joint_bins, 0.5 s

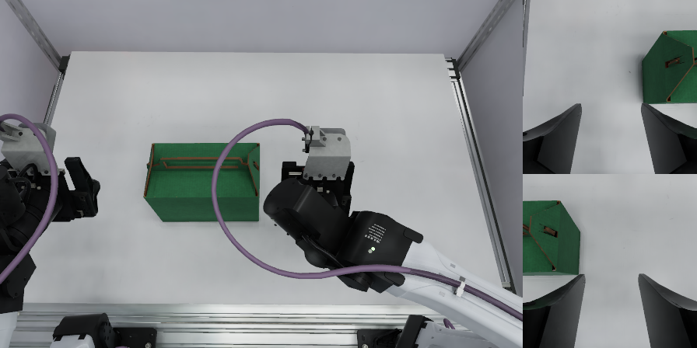R joints 59 76 73 -47 46 41, 253 -91 254, 84 0 -54, 0 -100 0, 59. L joints 4 45 55 -41 4 2, 253 318 252, 85 0 -53, 0 -100 0, 59. Camera 1 -7 860, 42 0 -91, 1 -100 0

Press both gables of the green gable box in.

128 128 128 128 128 128 171 128 127 128 128 128 128 171
